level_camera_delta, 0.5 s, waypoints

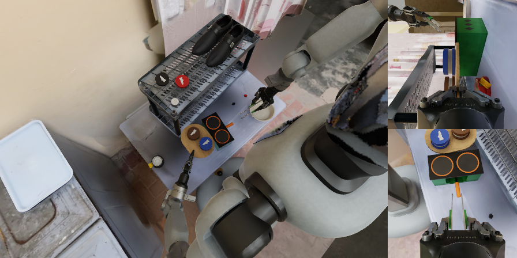R 304 887 436, -28 95 -12, -37 1 93, 37. L -2 1011 237, 33 0 94, 0 100 0, 6. Camera 1091, 0 94 34, 100 0 0

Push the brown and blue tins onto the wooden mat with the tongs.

R500500501500500500498 L431402345500438500494
